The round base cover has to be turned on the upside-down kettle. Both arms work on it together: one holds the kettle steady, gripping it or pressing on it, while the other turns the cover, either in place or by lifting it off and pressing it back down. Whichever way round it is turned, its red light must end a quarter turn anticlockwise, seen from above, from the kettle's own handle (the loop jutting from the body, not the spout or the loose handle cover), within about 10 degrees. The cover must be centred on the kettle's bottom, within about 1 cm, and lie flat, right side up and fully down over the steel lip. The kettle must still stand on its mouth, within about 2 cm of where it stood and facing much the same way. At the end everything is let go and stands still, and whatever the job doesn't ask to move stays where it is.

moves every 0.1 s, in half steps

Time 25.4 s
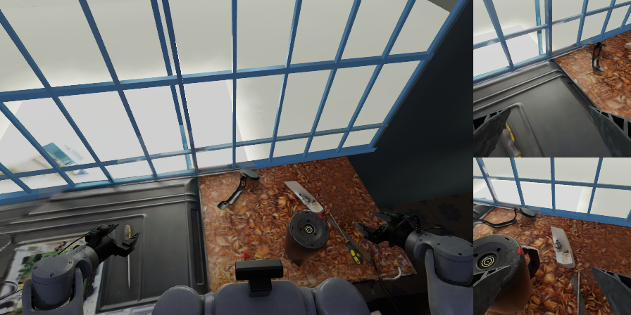C551 R608696348462557573590503544078e614683230 L412698337525560576595501468079e422678219

R492502499496500498500 L521506506500506500470
R484504498494498495500 L543514513500512498470
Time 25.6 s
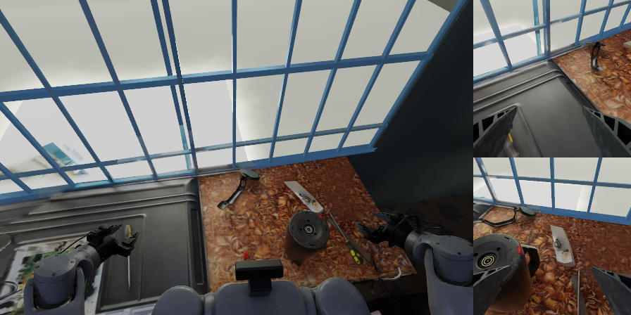C551 R607696348463559572590503544078e614683230 L415699338527560575594501465060e422679219

R470508497489496493500 L576522524500520498482
R464510496485496490500e498444504 L597528531502524498500
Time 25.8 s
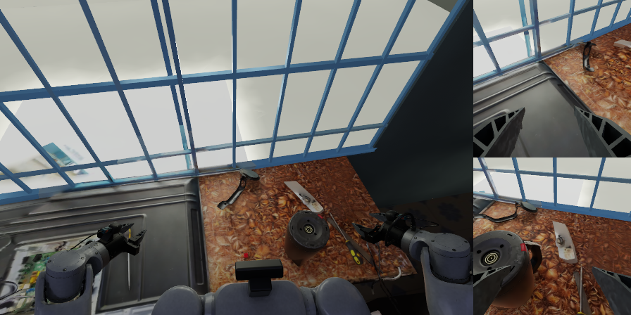C551 R604697348463562569589503545078e614680231 L422701341533560573591501459050e420679221

R458508497485494488500e494430503 L609530532502530498500e469498527
R462514494481494486500 L609530532500530496500e462494536
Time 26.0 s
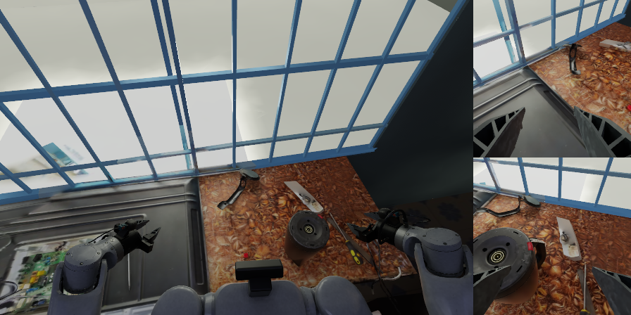C551 R601697347465567565589502546078e614674231 L433704344540558570587501450049e416679224

R463514492481494488500 L607534534498528496500
R458510495483494490500e498444516 L609534534500528498500
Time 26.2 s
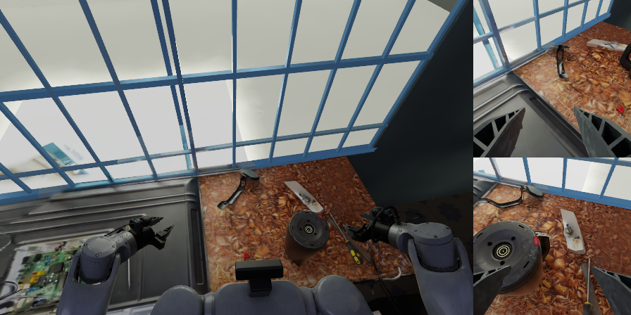C551 R597698347466572560588501547078e614670233 L443707348547558567582500442049e412679229

R458508495483494488500e492434515 L611532532500530498500
R464512494481496486500 L611532530500530496500
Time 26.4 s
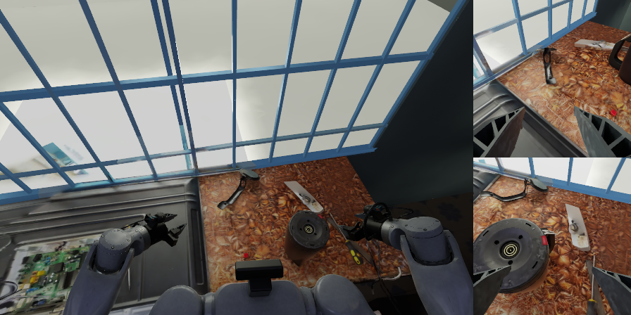C551 R593699346469577555587500549078e614664234 L454710352554557562576500435049e406680236

R462510494483496488500 L609532532498530496500
R458508495483494490500e491440523 L609532530498530496500
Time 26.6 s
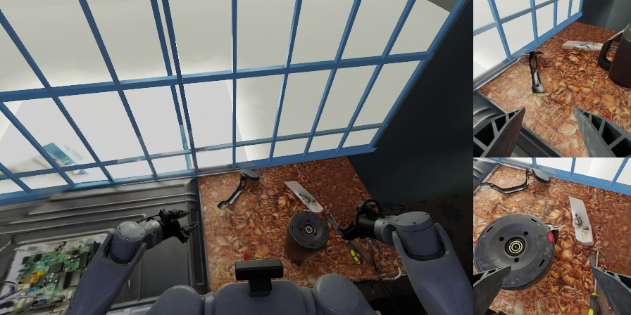C551 R589699346471581551587500550078e614660237 L465713355560557556569499427049e401680246

R458508495483494488500e483428524 L609530532500530498500
R467512492481496486500 L607532532500530498500
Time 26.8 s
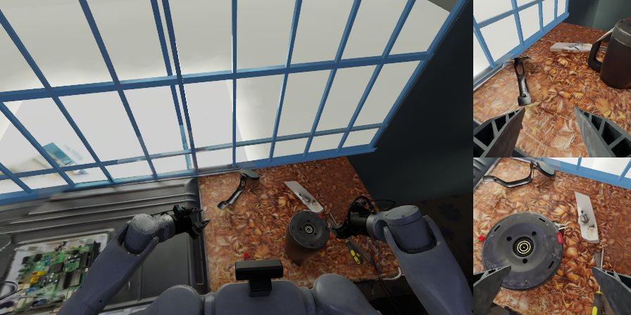C551 R585700345474585545586500551078e613654239 L475716359566556551561499421049e396681258

R463512492483494488500 L609532532500530496500
R460510496483494488500e474432533 L609532530498528496500
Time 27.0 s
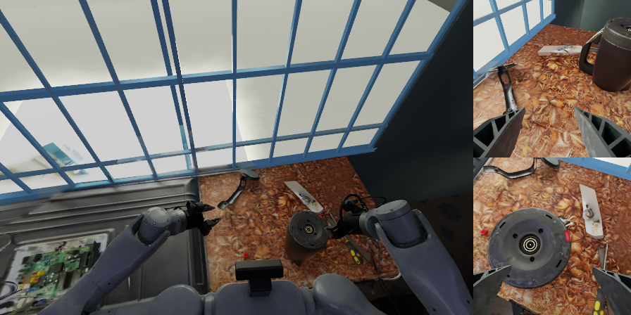C551 R581700345476588540585499553078e612649243 L486719362571555544553499415049e394684271

R460510494483494488500e458418534 L609532530498528498500
R469512493481496486500 L607532530500530498500
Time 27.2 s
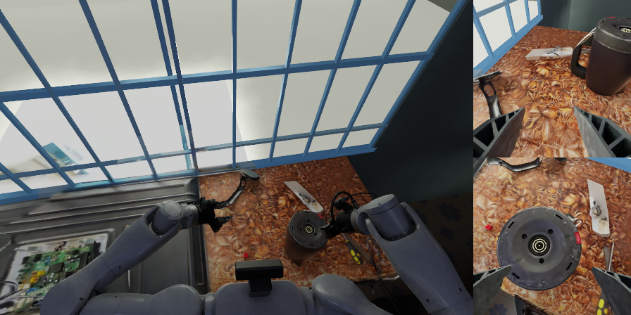C551 R577701344478591535584499554078e608642246 L496722366575555537545499411049e395687285

R467512492481496488500 L607532530500530496500
R464510494483496488500e443428538 L607532530498528496500
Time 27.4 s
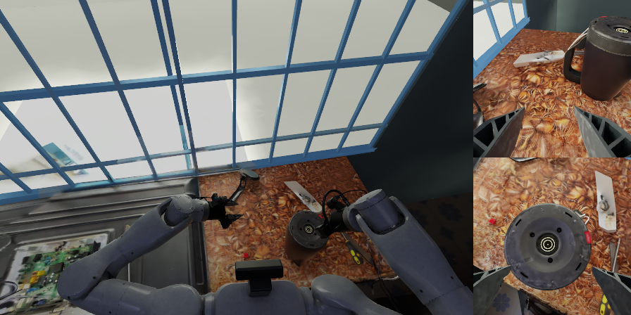C551 R573702344481594529583500556078e605636250 L507725369579553529535499406049e398690298

R466512496483496486500e424422536 L608534528498528498500
R472514495482496484500 L610534528500528498500
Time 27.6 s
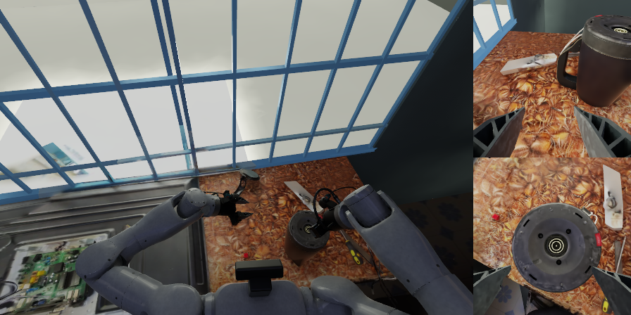C551 R569703343485596523582499557078e598629253 L517728372582553522526499403049e404692310

R470514495483496486500 L608534526500528498500
R466514494483496488500e419446541 L608536524500528498500
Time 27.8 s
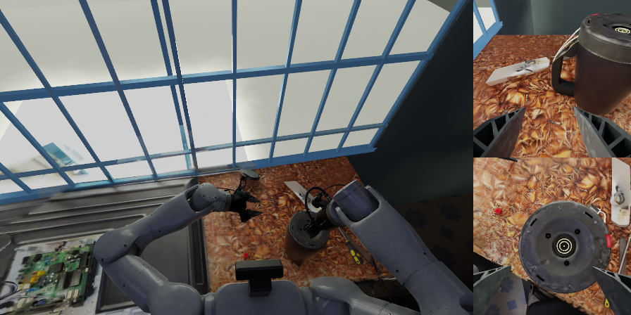C551 R565704342488598517581500559078e593624258 L528731375584552514516499401049e411695320

R468518496483496488500e405446542 L608536524500528498500
R474522497484496484500 L608538522500528498500
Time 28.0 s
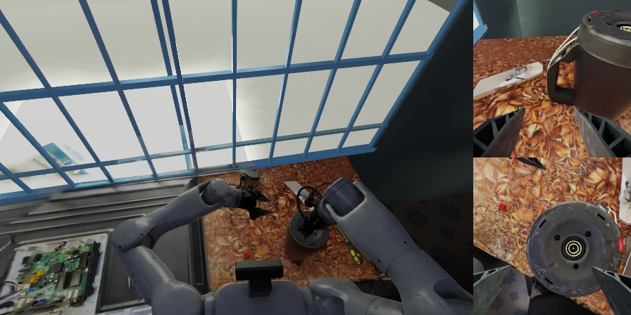C551 R562705342491599512580500560078e585619262 L538735377586551505506499400049e420697329

R478524496485496486500 L595536518500524498500
R482524496487496489500e423474538 L585532513500520498500
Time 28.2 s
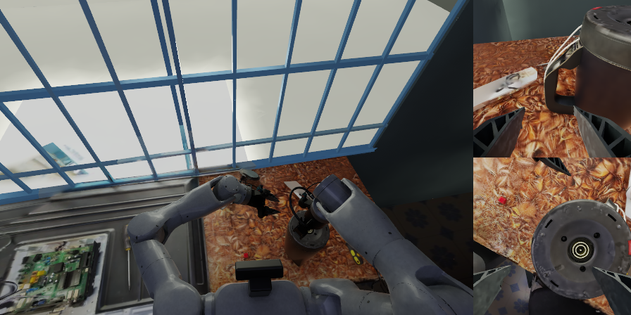C551 R560707342494600508579500561078e581617265 L546738379586551499500500400049e427698334

R490522499489498493500e420478531 L570530508500516498500
R500520500489500491500 L560528503500516500500
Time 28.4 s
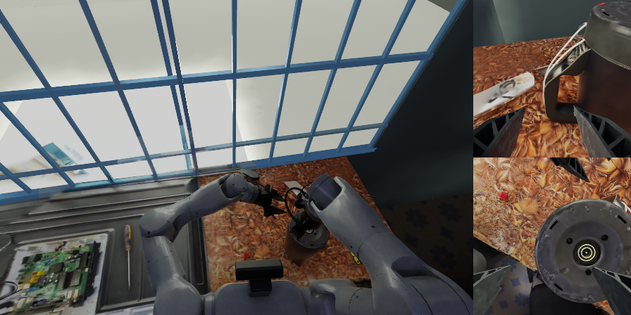C551 R558710341497600503579500562078e572615269 L554741380586550493492500400049e436699339

R502516500493500493500 L542524499500512500500
R498512500494498495500e446494514 L532516498500508500500
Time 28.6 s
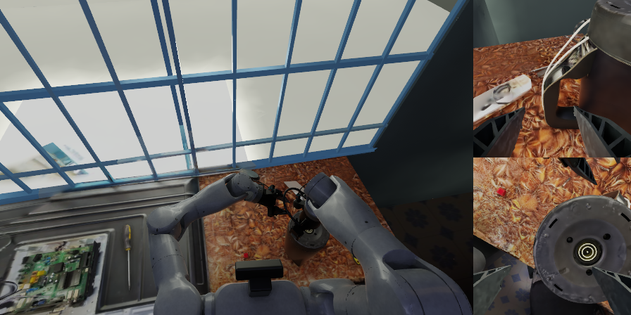C551 R558711341498600501578501562078e569614271 L558743380586550490488500401049e441700340

R500506500e451496507 L516510498
R508504501 L506506499
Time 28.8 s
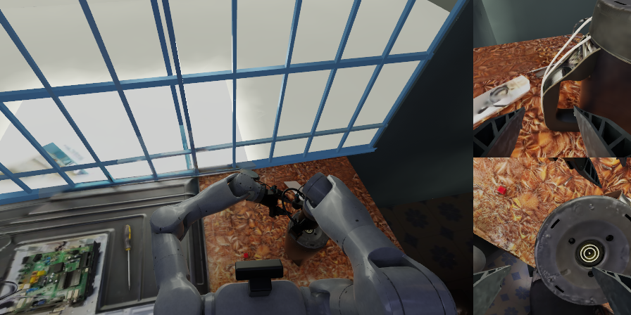C551 R558712341500600500578500562078e564614271 L559743380586550489487500401049e443700341

hold
L500502498
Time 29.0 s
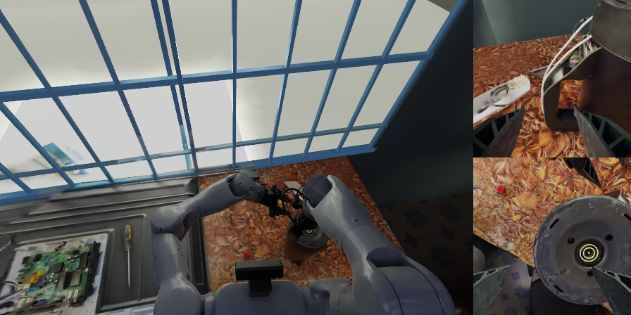C551 R558712341500600500578500562078e564614271 L559744380586550489487500401049e443700341

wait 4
R502504500 L510508497
R502508502 L519512496
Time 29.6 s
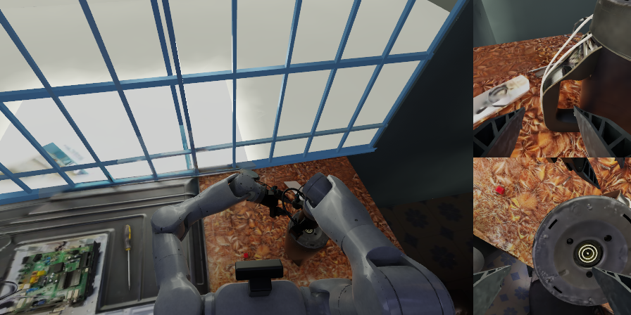C551 R558712342500600500578500562078e563613272 L561745380586550489487500401049e444701341

R500516500e465500508 L531520493
R500522500e456500511 L541524494
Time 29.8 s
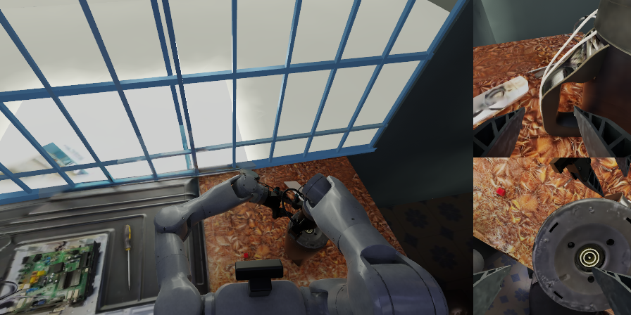C551 R558714342499600501578500563078e561613273 L564747379586550489487500401049e446702342

R506524499 L545528493
R504524498 L545528493
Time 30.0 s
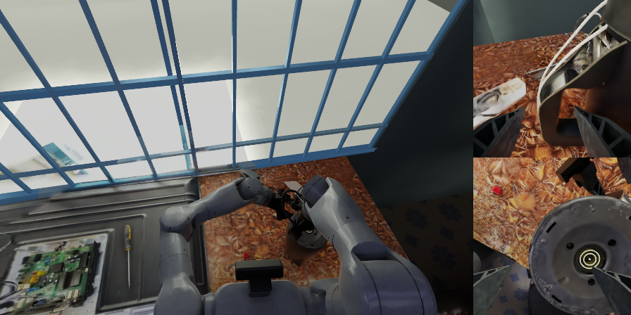C551 R558716342500600500578500562078e558613274 L568749379586550489487500401049e450703342

R500522498 L539524494
R500518498 L535520494498502498500
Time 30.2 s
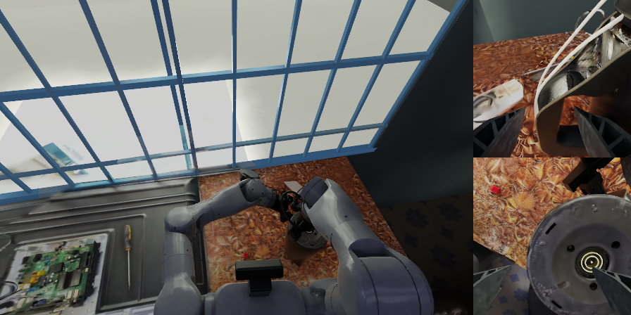C551 R558718342500600500578500562078e557613276 L572752378586550488487500401049e454705343

R500514498e483500506 L527514497
R500510498e483502504 L519512496
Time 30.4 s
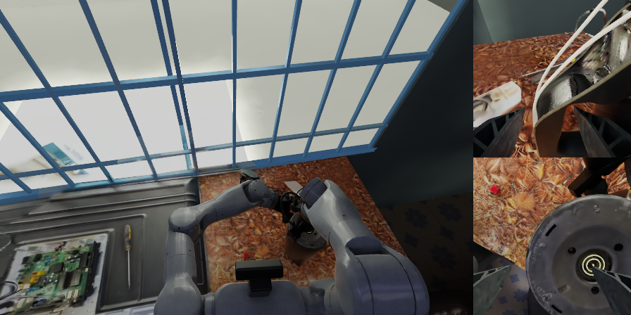C551 R558719343500600500578500562078e556613276 L575753377586549488486499401049e456706343

R502506496 L510504499
R500502498
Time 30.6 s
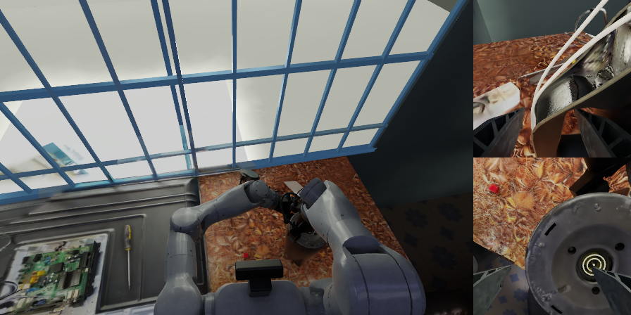C551 R558720342500600500578500562078e556613277 L575754377586549488486499401049e457706343

hold
hold
hold
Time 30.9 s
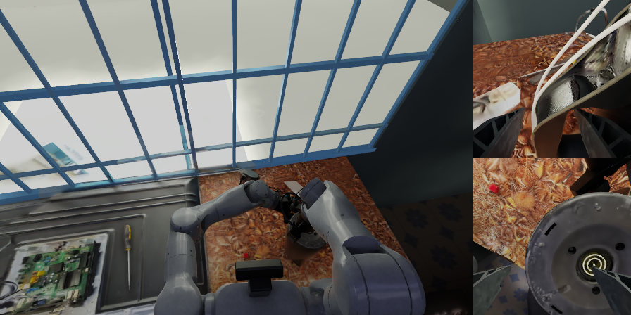C551 R558720342500600500578500562078e556613277 L575754377586549488486499401049e457706343

L500500500500500500460
L500500500500500500460
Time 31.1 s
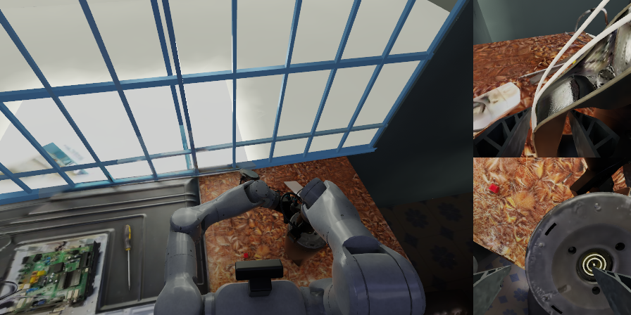C551 R558720342500600500578500562078e556613277 L575754377586549488486500401030e457706343

L500500500500500500465
L500498500500500500477
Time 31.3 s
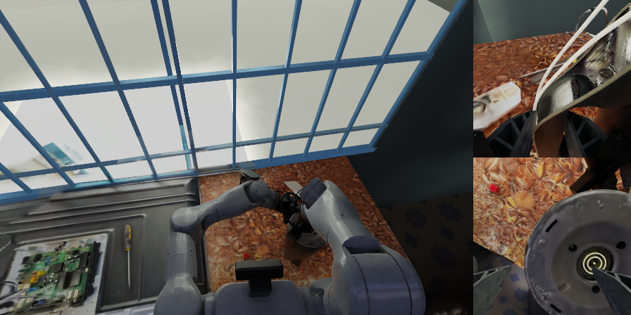C551 R558720342500600500578500562078e556613277 L575754378586550488486500401024e457706343

L500498500500500500477
L500498498500500500477
hold
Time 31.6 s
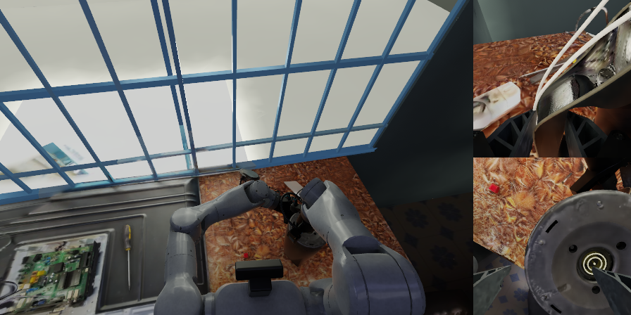C551 R558720342500600500578500562078e556613277 L575754377586550488486500401024e457706343

hold
hold
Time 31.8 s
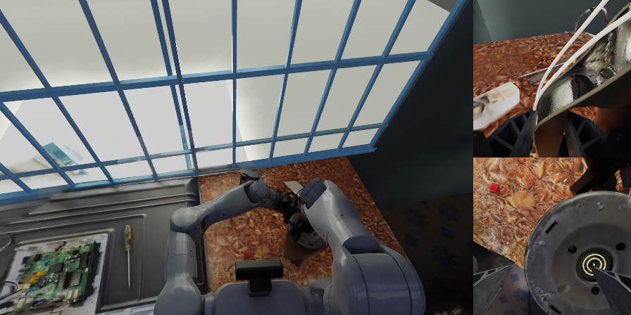C551 R558720342500600500578500562078e556613277 L575754377586550488486500401024e457706343

hold
R500504498
R498506498
